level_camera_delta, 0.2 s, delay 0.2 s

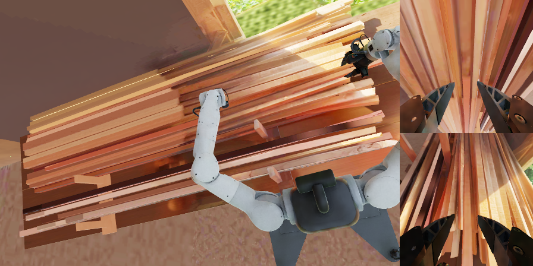R 152 1427 557, -56 83 -6, -22 -7 97, 48. L -484 1443 420, -35 94 0, 21 7 -97, 47. Camera 1708, -34 92 21, 94 35 0

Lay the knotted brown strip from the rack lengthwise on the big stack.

R472486413511500502501 L471485413510499502501
